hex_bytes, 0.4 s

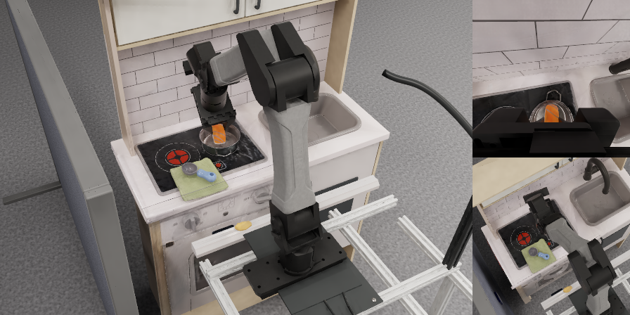R -38 798 991, -5 82 57, 96 -12 27, 27. Camera 847, 1 67 74, 100 -1 0

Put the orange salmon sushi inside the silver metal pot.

7FA8008048017F480CCB2
